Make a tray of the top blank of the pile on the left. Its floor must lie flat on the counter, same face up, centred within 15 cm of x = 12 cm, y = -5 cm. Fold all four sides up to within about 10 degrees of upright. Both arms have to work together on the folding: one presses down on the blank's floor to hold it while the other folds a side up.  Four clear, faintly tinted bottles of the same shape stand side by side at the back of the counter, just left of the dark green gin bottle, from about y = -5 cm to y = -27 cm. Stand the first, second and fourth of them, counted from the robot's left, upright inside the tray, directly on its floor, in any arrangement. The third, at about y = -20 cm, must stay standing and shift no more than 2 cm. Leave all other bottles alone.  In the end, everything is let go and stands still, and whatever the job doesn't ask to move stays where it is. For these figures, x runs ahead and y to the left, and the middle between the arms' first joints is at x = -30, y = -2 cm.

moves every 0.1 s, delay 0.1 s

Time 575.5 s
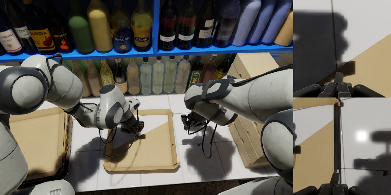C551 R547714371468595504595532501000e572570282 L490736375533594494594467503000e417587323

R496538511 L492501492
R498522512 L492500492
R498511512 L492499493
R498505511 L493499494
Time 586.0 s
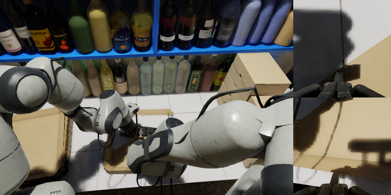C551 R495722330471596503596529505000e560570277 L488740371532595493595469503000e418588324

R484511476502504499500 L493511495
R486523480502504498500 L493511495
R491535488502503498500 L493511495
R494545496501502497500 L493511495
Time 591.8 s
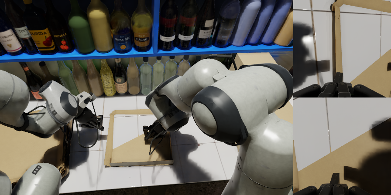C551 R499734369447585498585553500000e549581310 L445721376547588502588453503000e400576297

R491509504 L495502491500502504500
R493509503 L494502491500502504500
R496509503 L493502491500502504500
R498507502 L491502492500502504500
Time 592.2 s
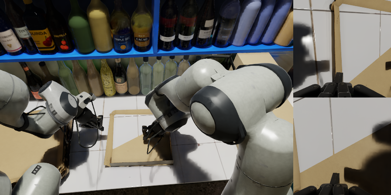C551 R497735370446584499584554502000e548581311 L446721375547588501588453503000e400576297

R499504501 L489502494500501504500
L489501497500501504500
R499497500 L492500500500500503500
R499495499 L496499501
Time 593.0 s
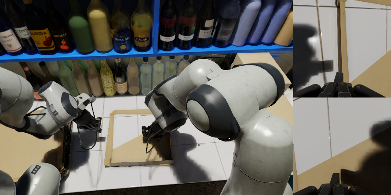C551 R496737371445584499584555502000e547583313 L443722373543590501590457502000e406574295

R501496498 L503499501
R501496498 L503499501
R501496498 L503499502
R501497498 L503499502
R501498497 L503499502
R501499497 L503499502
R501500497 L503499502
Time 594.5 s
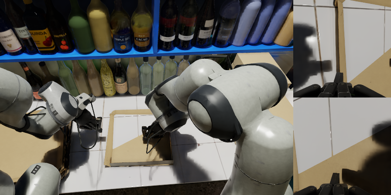C551 R496736370445584499584555502000e548582313 L444722374544590501590456502000e405574296

hold
hold
hold
hold
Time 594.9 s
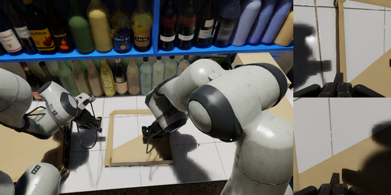C551 R496736370445584499584555502000e548582313 L444722374544590501590456502000e404575296

hold
R500502500
R500505500
R500508500
R500511500
R500512500
R500514500
R500516500
R500517500
R500518501
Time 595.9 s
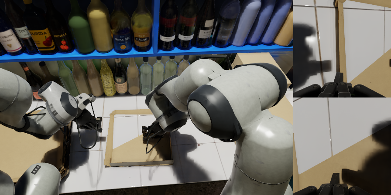C551 R496736370445584499584555501000e547582313 L444722374544590501590456502000e404575296

R499518501
R499518502
R498518503
R498519504
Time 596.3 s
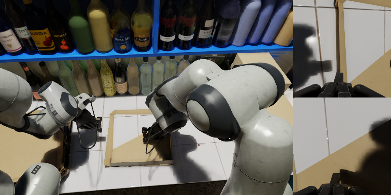C551 R497738369445584499584555500000e547583314 L444722374544590501590456502000e404575296

R498519505
R498519505
R498519506
R497517506
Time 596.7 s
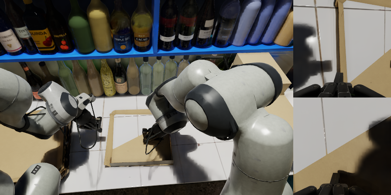C551 R497739368445584499584555500000e546584315 L444722374544590501590456502000e404575296

R497517506
R497518506
R498518506
R498520506
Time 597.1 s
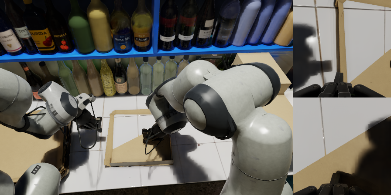C551 R497740369445584499584555500000e546584315 L444722374544590501590456502000e404575296

R498522506
R498524506e494510512
R498526505e494510512
R499528505e494510512
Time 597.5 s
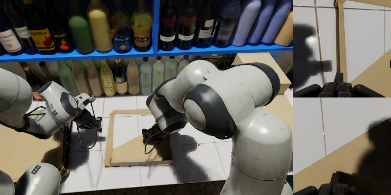C551 R497740369445583499583555500000e546584315 L444722374544590501590456502000e404575296

R499530505e494509511
R499531505e494509511
R499533505e495509511
R499533505e495509511
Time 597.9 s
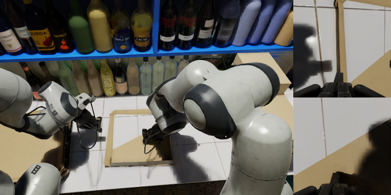C551 R496740369444583500583556501000e546584315 L444722374544590501590456502000e404575296

R499533505
R500533505 L502513498
R500533505 L504526496
R500533505 L508535494
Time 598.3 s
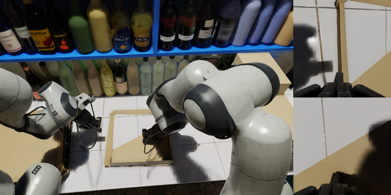C551 R496740369444583500583556501000e546584315 L442724374541591501591459500000e403576298

R500533505499498498500 L514540493499499497500
R500533505499498498500 L516535494498498495500
R500533505499498498500 L514529496498498495500
R500533504499498498500 L510524498498498495500
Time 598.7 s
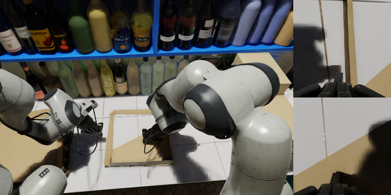C551 R496740369444583500583556501000e546584315 L443734372541591501591459499000e398580305

R500533504499498498500 L507520501499498497500
R500533504499498498500 L506513503499498497500
R500533504499498498500 L507507504499498498500
R500533504499498497500 L514502504499498498500
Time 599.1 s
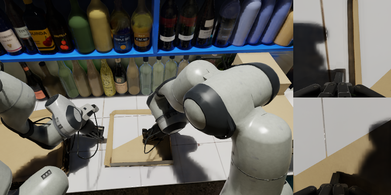C551 R496740369444583500583556501000e546584315 L444738371542591501591458500000e394584310

R500533504499498497500 L520500505
R500533504499498497500 L526500504
R500533504499498497500 L530500504499498498500
R500533504499498497500 L530498504499498498500
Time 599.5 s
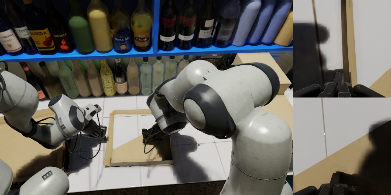C551 R496740369444583500583556501000e546584315 L448739371542591501591458499000e395584311

R500533504499498497500 L528496504499497497500
R500533504499498497500 L527494503498497497500
R500533504499498497500 L527491503498497497500
R500533504499498497500 L528490503498497497500
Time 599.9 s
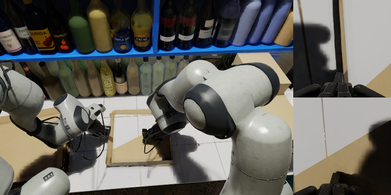C551 R496740369444583500583556501000e546584315 L452738372541591501591459499000e397584312

R500533504499498497500 L529489503499498497500
R500533504499498497500 L524491503499498497500
R500533504499498497500 L519492503499497497500
R500533504499498497500 L517493502498497497500
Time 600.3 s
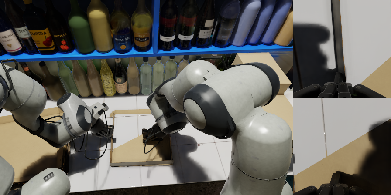C551 R496740369444583500583556501000e546584315 L455737372542591501591458499000e398584313

R500533504499498497500 L517493502498497497500
R500533504499498497500 L506491502499497497500
R500533504499498497500 L495488502499497497500
R500533504499498497500 L490476502499498498500
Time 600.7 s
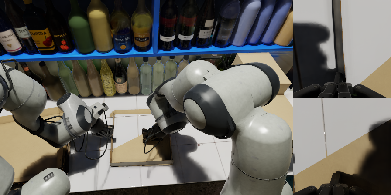C551 R496740369444583500583556501000e546584315 L455737372542591501591458500000e398584312

R500533504499498497500 L486466500
R500533504499498497500 L494455507
R500533503499498497500 L501447514501501503500
R500533503499498497500 L508461523502501506500
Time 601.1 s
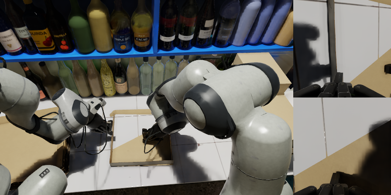C551 R496740369444583500583556501000e546585315 L457727375547588502588453503000e397581306

R500533504499498497500 L514478528502501508500
R500533504499498497500 L517493532501499507500
R500533503499498497500 L515498526501498505500
R500533503499498497500 L516500531501498504500
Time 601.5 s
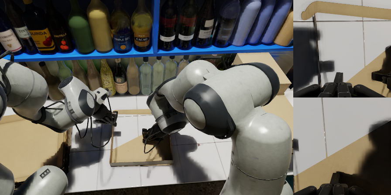C551 R496740369444583500583556501000e546585315 L463720383542591504591458500000e406577303

R500533504499498497500 L517501535502498503500
R500533503499498497500 L521503540502497503500
R500533503499498497500 L520504533
R500533503499498497500 L522506534501498500500
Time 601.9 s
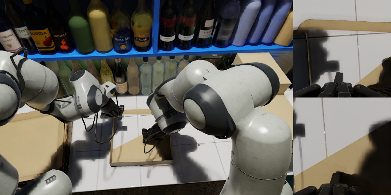C551 R496740369444583500583556501000e546585315 L469719393537593508593463500000e411579309

R500533504499498497500 L523508536501498500500
R500533503499498497500 L524508541502497501500
R500533503499498497500 L520509534
R500533504499498497500 L521509535501498500500
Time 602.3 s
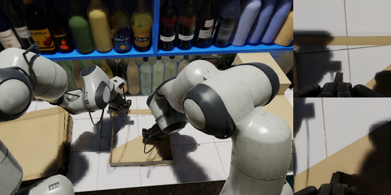C551 R496740369444583500583556501000e546585315 L477719402535593511593464500000e414582315

R500533503499498497500 L521509537501498501500
R500533503499498497500 L522509543502497502500
R500533503499498497500 L518509536501497502500
R500533503499498497500 L520511536501498502500
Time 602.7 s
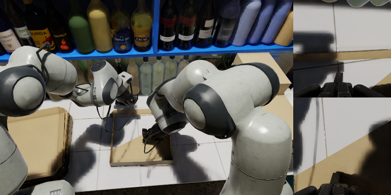C551 R496740369444583500583556501000e546585315 L484719410534593513594466500000e418586321

R500533504499498497500 L520513537500498502500
R500533503499498497500 L521514542501498503500
R500533503499498497500 L514513533500498502500
R500533503499498497500 L511525528499498502500
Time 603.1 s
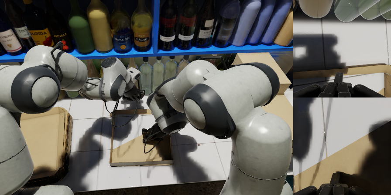C551 R496740369444583500583556501000e546585315 L493719421532593517594467500000e423591327

R500533503499498497500 L506535523499498503500
R500533503499498497500 L499544517498498503500
R500533503499498497500 L497548512498498502500
R500533503499498497500 L495542510
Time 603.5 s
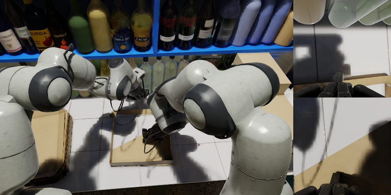C551 R496740369444583500583556501000e546585315 L496726424531594517595468501000e427596332

R500533503499498497500 L493535509
R500533503499498497500 L492528509
R500533503499498497500 L492524508
R500533503499498497500 L492518508
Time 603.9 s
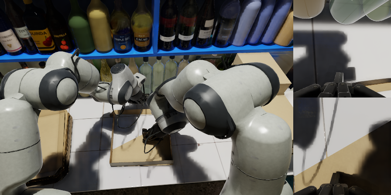C551 R496740369444583500583556501000e546585315 L496735424531594516595468502000e428602336

R500533503499498497500 L493514507
R500533503499498497500 L493510499
R500533503499498497500 L492509491
R500533503499498497500 L491508484
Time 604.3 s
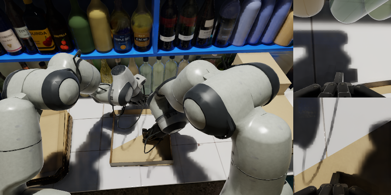C551 R496740369444583500583556501000e546585315 L497736424531594516595468502000e429603337

R500533503499498497500 L490508477
R500533503499498497500 L488507479
R500533503499498497500 L487503479
R500533503499498497500 L486499478
